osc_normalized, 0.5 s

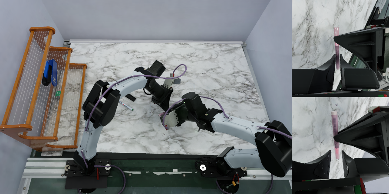R 267 -106 64, 44 54 -72, 68 33 66, 31. L 260 -60 71, -28 -68 -68, -65 -40 65, 11. Camera -165 39 951, 49 0 -87, 0 -100 0

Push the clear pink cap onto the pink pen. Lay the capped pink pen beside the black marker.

[-0.004, -0.015, 0.006, -0.003, -0.008, -0.005, 0.20, -0.001, -0.004, 0.000, 0.000, 0.000, 0.000, 1.00]
